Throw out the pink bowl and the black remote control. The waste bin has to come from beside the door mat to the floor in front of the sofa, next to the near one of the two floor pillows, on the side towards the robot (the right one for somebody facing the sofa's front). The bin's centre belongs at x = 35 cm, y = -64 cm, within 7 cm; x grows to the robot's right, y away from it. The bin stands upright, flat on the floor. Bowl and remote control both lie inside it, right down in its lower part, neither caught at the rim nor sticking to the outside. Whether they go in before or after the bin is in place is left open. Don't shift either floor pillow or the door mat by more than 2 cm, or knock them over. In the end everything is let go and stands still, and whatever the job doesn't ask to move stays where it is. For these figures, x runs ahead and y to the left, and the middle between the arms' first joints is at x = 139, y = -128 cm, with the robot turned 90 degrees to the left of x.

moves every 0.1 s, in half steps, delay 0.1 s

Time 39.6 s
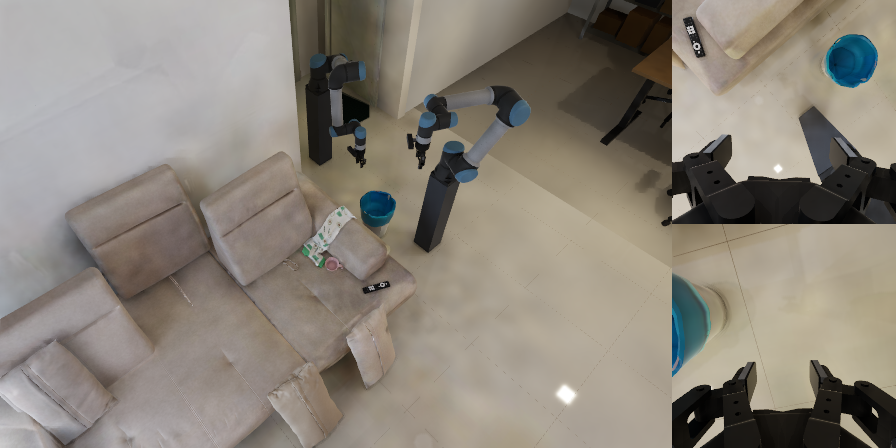C551 R543999841502600497452503588048 L607911687501600500501500600085

R446418656507498503500
R459438617
R472460578
R484476546
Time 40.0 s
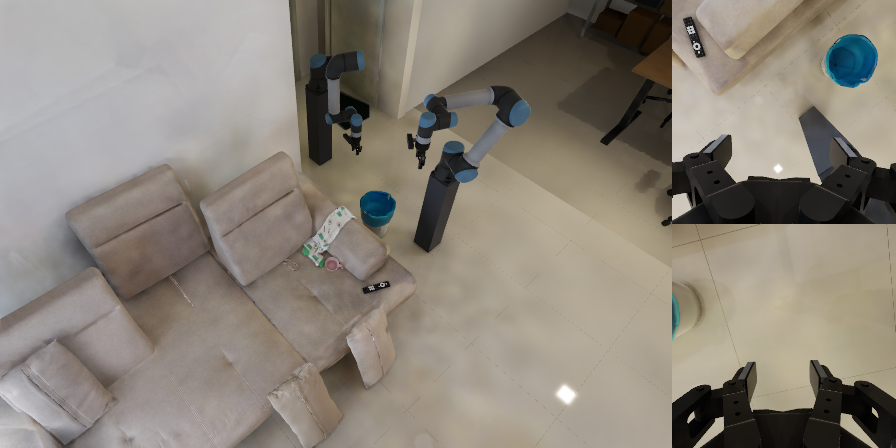C551 R536999860500600500451500587048 L607911687501600500501500600085

R492488524
R496494512
R497496507
R498498504
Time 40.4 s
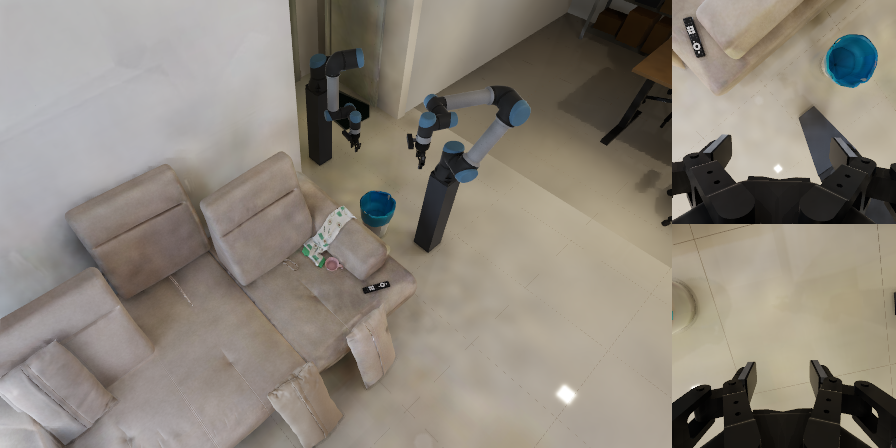C551 R535999864500600500451500587048 L607911687501600500501500600085

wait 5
L496502498
L480504491
L458510479499498503500
L430520462502496506500
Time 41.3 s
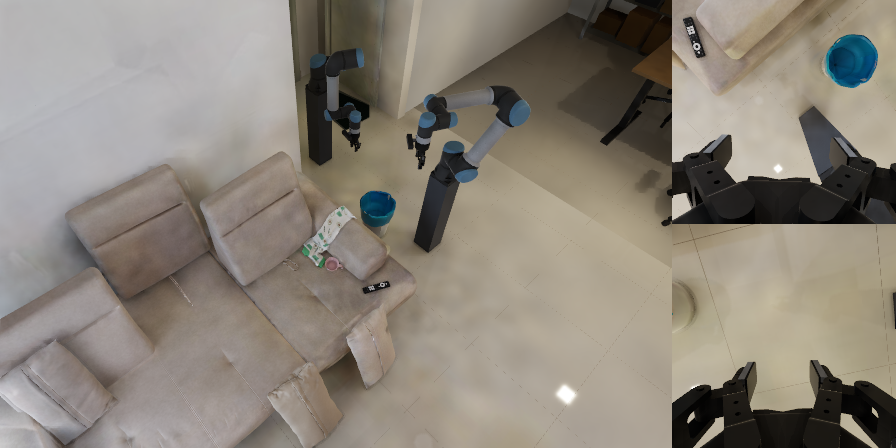C551 R534999864500600500451500587048 L606912687501600500501500600085

L399530444503494508500
L372546423502492511500
L350564401503490512500
L333586382501488513500
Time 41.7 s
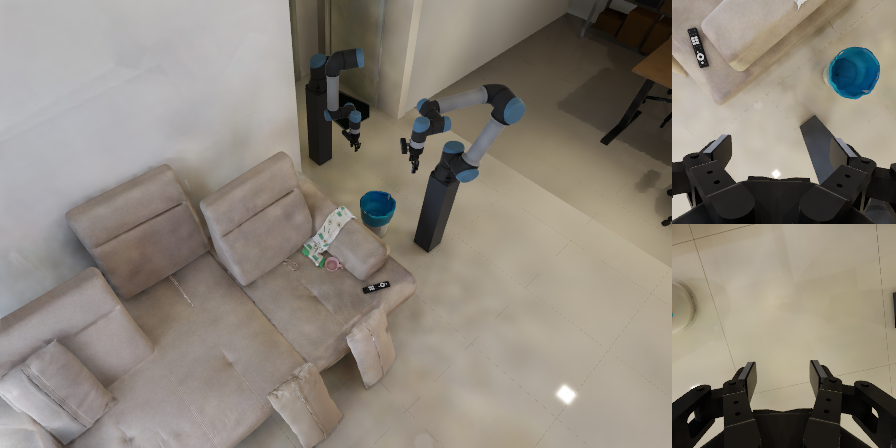C551 R534999864500600500451500587048 L595915681498600501498499600085

L323610359501486516500
L362592387500490512500
L361614371501488513500
L363640355500488514500
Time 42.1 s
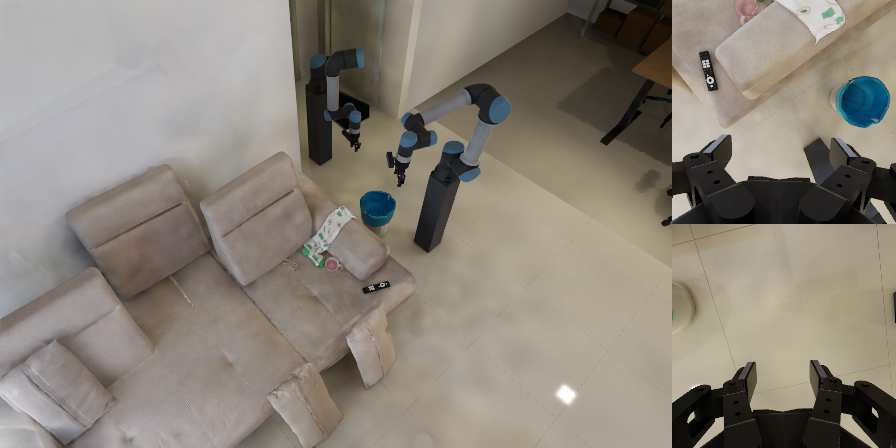C551 R534999864500600500451500587048 L576926667492600501494498600085

L359678329499486517500
L390650359500490514500
L397678345500488514500
L412704335498488516500
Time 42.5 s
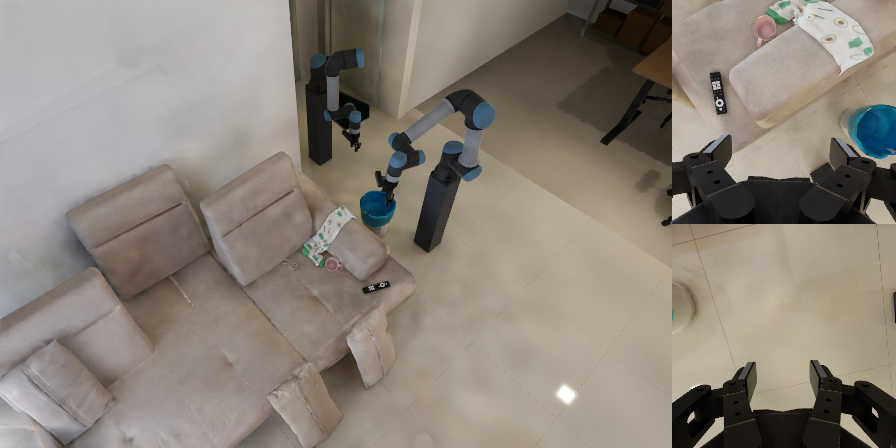C551 R534999864500600500451500587048 L560943649486599501489498599085

L436668368499490513500
L443700353497488514500
L460730347498488516500
L473688377498490511500
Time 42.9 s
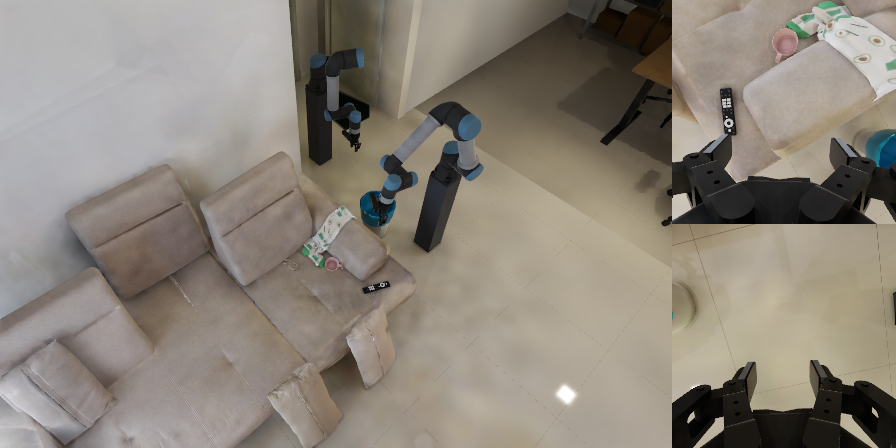C551 R534999864500600500451500587048 L551965632481598499484497599085

L489720369497490514500
L509742370495488515500
L513696399496492512500
L529718398496490512500
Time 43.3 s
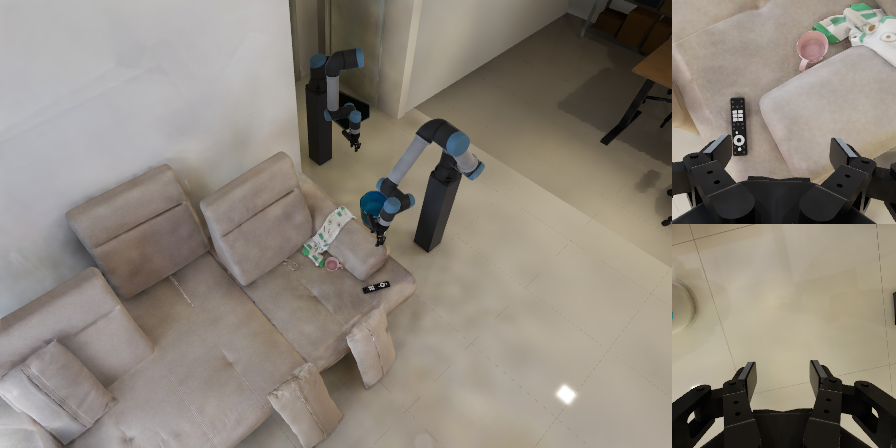C551 R534999864500600500451500587048 L549991616475597497480498598085

L545732404496490512500
L540686426497492509500
L553700430495492510500
L563702440495492510500
